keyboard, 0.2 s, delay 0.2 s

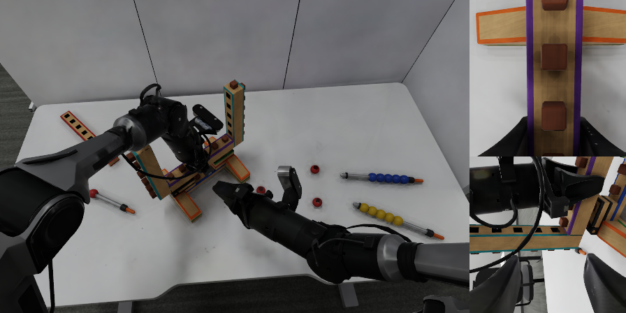R -22 514 247, -74 31 60, 34 94 -7, 46. L -98 610 377, 15 98 14, 65 1 -76, 31. Camera 704, -1 84 54, 100 1 0

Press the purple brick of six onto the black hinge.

L> r1 x31
